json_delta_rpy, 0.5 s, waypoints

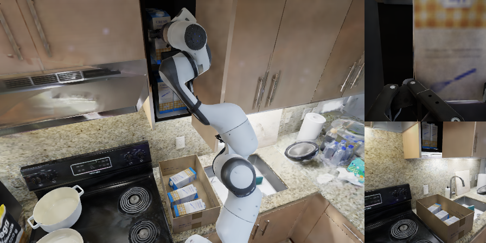R 679 78 1015, 97 20 -14, -20 98 -2, 67. Camera -253 157 1198, 81 -15 -57, -18 -98 -1

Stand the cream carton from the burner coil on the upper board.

{"arm": {"position": {"x": 0.2, "y": -6.5, "z": -8.9}, "rotation": {"roll": 0.9, "pitch": 1.1, "yaw": 0.2}, "grip": 0.33}}
